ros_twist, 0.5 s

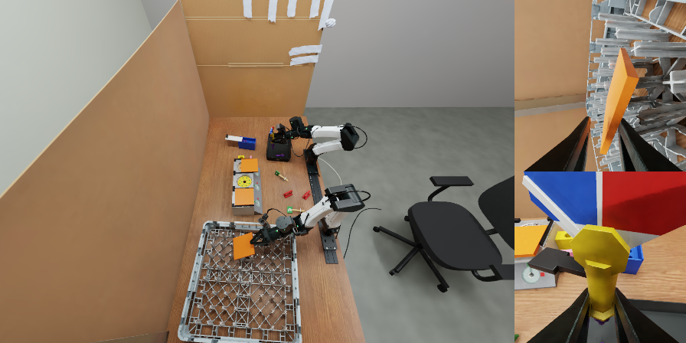R 268 -337 164, 90 -4 -43, -5 -100 -1, 23. L 395 339 138, 91 27 -32, -29 -12 -95, 29. Camera 379 622 1060, 0 -61 -79, -100 0 0

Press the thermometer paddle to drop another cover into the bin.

right_twist: {linear: {x: -0.011, y: -0.015, z: -0.009}, angular: {x: -0.01, y: 0.01, z: -0.01}}
right_gripper: {position: 0.000}
left_twist: {linear: {x: -0.064, y: -0.020, z: 0.056}, angular: {x: 0.00, y: -0.04, z: 0.02}}
left_gripper: {position: 0.030}
